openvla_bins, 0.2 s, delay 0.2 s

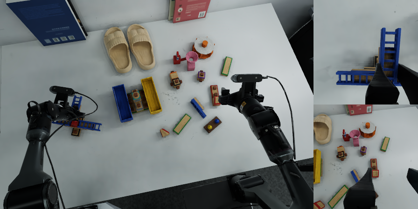R 272 -50 763, -1 -43 90, 100 -2 1, 67. L -337 31 870, 3 4 100, 99 16 -4, 31. Camera 930, 0 -29 -96

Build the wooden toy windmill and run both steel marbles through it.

128 128 128 128 128 128 174 128 128 128 128 128 128 45
